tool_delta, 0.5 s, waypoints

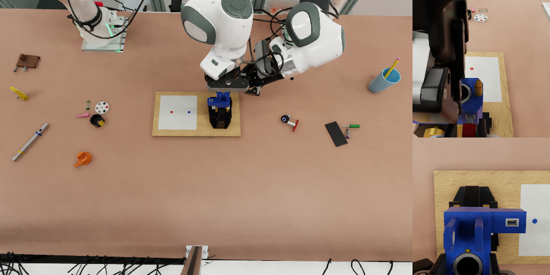R 64 712 428, -1 100 0, -100 -1 1, 46. L 112 719 446, -75 66 0, 0 -1 100, 25. Camera 936, 0 95 32, 100 0 0

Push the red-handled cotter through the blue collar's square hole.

R500500500500500500460 L471501484499505501499
